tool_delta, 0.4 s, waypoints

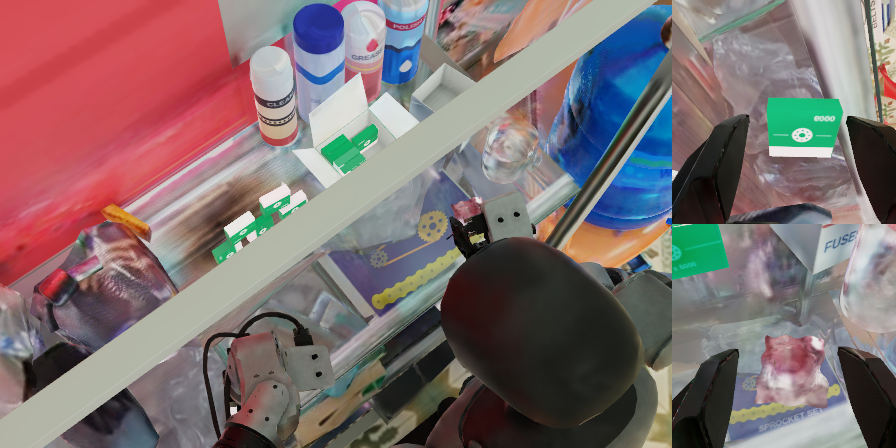R 182 925 405, -29 48 83, 94 0 34, 54. L -104 944 173, -14 99 -3, 24 0 -97, 55. Camera 959, 0 92 39, 100 0 0

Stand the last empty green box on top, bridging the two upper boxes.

R500500500500500500501 L501500502499500499482
